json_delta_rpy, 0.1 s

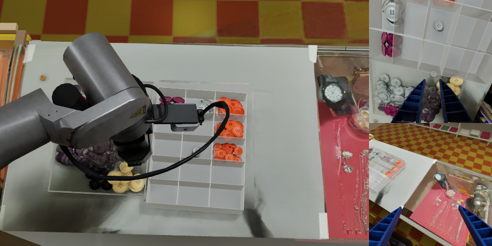R 239 -410 223, 73 32 -61, 39 -92 -1, 102. L 400 80 67, 2 -9 -100, -99 -10 -1, 25. Camera 126 19 888, 35 -2 -93, -6 -100 0

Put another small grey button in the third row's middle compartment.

{"left": {"position": {"x": 0.2, "y": 0.6, "z": -8.5}, "rotation": {"roll": 0.3, "pitch": 0.1, "yaw": -1.7}}}
